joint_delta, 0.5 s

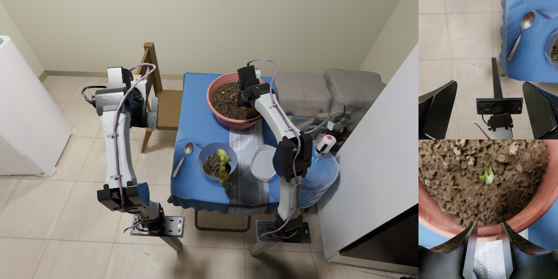R joints 21 118 114 -47 16 19, 496 -98 196, 66 -5 -75, -7 -100 0, 31. L joints 11 86 111 -87 6 11, 279 291 317, 48 -2 -88, -3 -100 1, 87. Camera -176 32 988, 52 3 -86, 4 -100 0

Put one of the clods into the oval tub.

R403692691525504499501
